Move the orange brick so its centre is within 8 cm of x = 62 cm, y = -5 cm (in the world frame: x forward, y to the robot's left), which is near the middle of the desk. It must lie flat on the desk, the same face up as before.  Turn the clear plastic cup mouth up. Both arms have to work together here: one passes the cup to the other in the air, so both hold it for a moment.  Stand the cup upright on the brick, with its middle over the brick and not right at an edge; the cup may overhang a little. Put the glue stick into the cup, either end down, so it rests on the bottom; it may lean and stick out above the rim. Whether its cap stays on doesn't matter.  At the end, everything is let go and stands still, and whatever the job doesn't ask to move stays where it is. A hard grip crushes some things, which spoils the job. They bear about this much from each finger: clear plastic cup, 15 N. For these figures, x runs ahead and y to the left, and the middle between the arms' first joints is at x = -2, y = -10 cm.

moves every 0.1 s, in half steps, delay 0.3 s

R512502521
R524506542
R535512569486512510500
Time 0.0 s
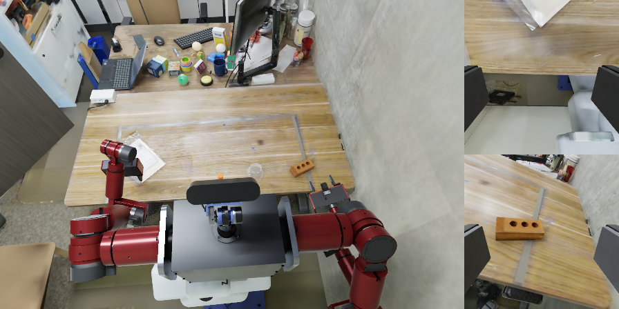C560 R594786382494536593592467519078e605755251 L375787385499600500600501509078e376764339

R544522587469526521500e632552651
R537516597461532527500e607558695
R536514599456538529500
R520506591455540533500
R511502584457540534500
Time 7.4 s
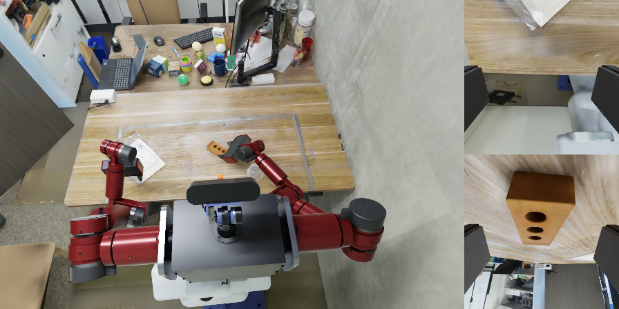C560 R483809435444577532453503412078e552753351 L375787385499600500600501509078e376764339

R604462438492452449500e527480532
R612478437493450445500
R590510442493460458500
R568538449494470468500
R536552468497486484500
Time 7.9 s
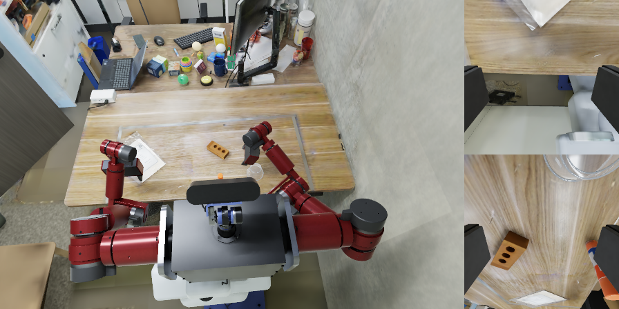C560 R510796418478597504501505400078e557749358 L375787385499600500600501509078e376764339

R508552490
R504530495
R504508495
hold
hold
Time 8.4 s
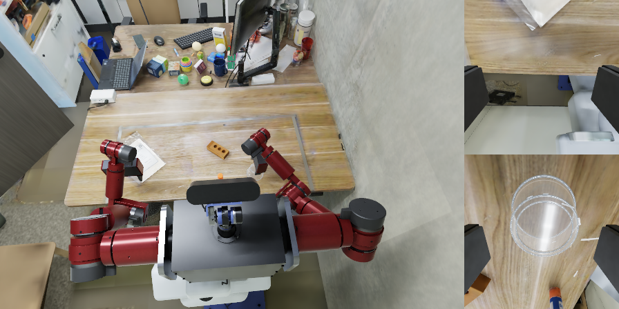C560 R521806410495600499519500402078e559753355 L375787385499600500600501509078e376764339

hold
R500520500499500497500
R500542500
R501538498
R501528496
R501518498
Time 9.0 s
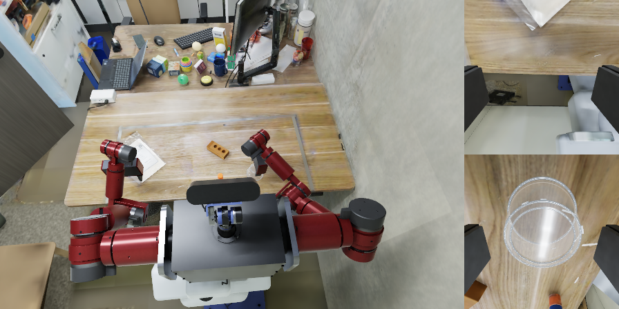C560 R522809410496600499519499402078e559753355 L375787385499600500600501509078e376764339

R501512498
R500506500501500498488
R500502500501500498488
R500500500500500500495e509498505
Re511498506
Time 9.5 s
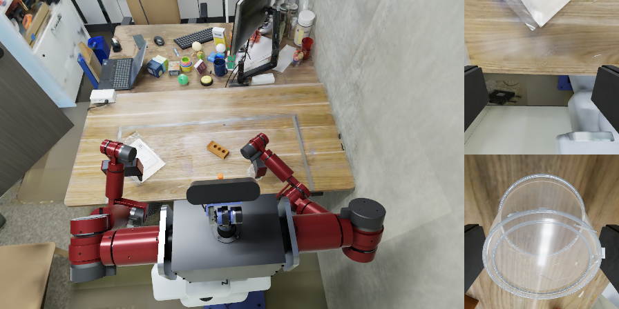C560 R522815410496600498519499402074e559754354 L375787385499600500600501509078e376764339

R504500501
R501500498501500498506
hold
hold
hold
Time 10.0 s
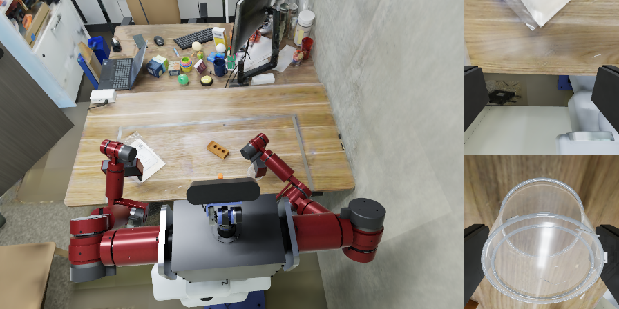C560 R522815410497600499519499402070e560754354 L375787385499600500600501509078e376764339

hold
hold
R499482502 L514492507503502492500
R499464504 L529484514505504485500
R494444513513492498500 L549480525508504477500
